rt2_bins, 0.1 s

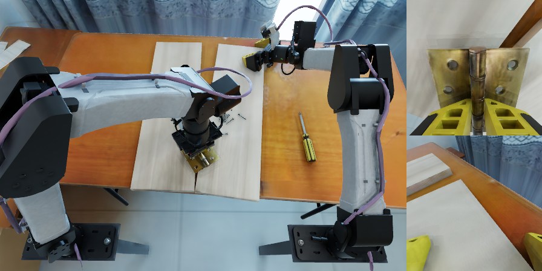R 617 -167 23, 48 80 -36, 82 -55 -14, 94. L 221 16 57, 0 -1 -100, 53 -85 1, 12. Camera -32 -1 620, 46 1 -89, 1 -100 0

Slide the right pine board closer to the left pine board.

0 128 128 128 128 128 128 0 128 128 128 128 128 128 235
